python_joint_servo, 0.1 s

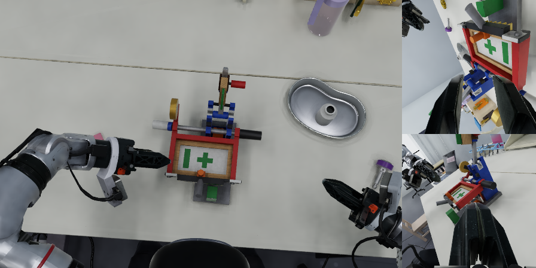R joints 19 -80 0 4 92 1 71, 223 -221 142, 53 85 -2, 73 -46 -51, 0. L joints -115 78 -128 -2 46 -40 40, 252 84 140, 7 -87 -50, 31 49 -81, 31. Camera 68 2 925, 29 1 -96, 5 -100 0
right.servo_j([0.334, -1.395, 0.002, 0.076, 1.605, 0.023, 1.232])
right.gripper.move(0.000)
left.servo_j([-2.012, 1.369, -2.226, -0.035, 0.811, -0.701, 0.703])
left.gripper.move(0.031)

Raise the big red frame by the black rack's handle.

right.servo_j([0.334, -1.395, 0.002, 0.077, 1.605, 0.023, 1.232])
left.servo_j([-1.949, 1.432, -2.240, -0.164, 0.641, -0.648, 0.618])
left.gripper.move(0.030)
